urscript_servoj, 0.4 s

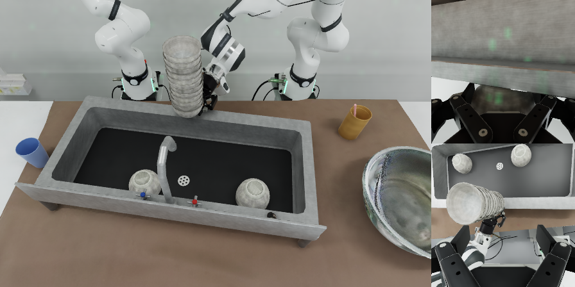R joints 52 -51 -13 -113 -12 85 51, 287 -271 527, 30 23 -93, -14 -95 -28, 87. L joints -29 13 -46 -140 135 112 27, 347 -128 135, 87 -48 -10, 48 88 -1, 87. Camera 1046 -44 895, -58 2 -81, 1 100 2
servoj([0.9092, -0.8872, -0.2200, -1.9660, -0.2117, 1.4815, 0.8868]) # right
rq_move(1) # right
servoj([-0.5019, 0.2227, -0.7948, -2.4495, 2.3535, 1.9513, 0.4760]) # left
rq_move(1) # left

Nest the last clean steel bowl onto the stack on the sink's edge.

servoj([0.9085, -0.8940, -0.2185, -1.9762, -0.2122, 1.4854, 0.8889]) # right
rq_move(0) # right
servoj([-0.4995, 0.1481, -0.8284, -2.5184, 2.3069, 1.9565, 0.4463]) # left
rq_move(0) # left
